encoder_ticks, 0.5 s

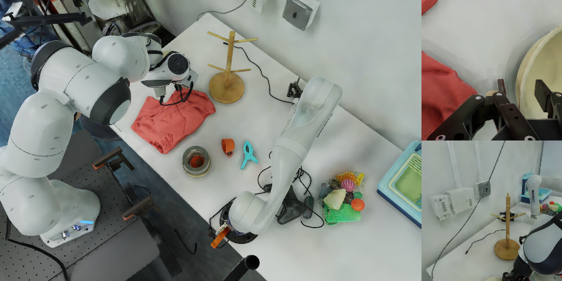R joints 2 42 23 -113 42 166 -7, 588 295 33, 12 47 -87, 25 84 49, 40. Camera 296 -400 1093, 22 30 -93, 81 -58 0
2072,2527,2312,764,2530,3937,1966,40

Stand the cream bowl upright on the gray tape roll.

2072,2529,2312,767,2530,3937,1966,1
